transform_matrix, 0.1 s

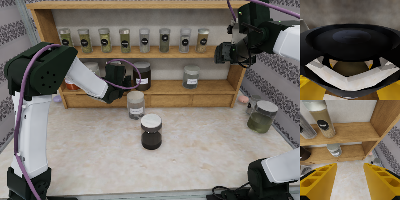R 356 -296 302, 84 -11 -54, -13 -99 1, 58. L 509 142 140, 96 12 -26, 12 -99 0, 80. Camera -229 12 530, 82 -3 -57, -4 -100 0
right matrix: 0.533 -0.130 0.836 0.356 -0.061 -0.992 -0.115 -0.296 0.844 0.010 -0.536 0.302; gripper: 0.058
left matrix: 0.259 0.124 0.958 0.509 0.032 -0.992 0.120 0.142 0.965 0.000 -0.261 0.140; gripper: 0.080

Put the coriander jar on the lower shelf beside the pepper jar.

right matrix: 0.534 -0.129 0.836 0.356 -0.061 -0.992 -0.114 -0.296 0.843 0.010 -0.537 0.302
left matrix: 0.281 0.105 0.954 0.519 0.006 -0.994 0.108 0.140 0.960 -0.025 -0.280 0.129; gripper: 0.040
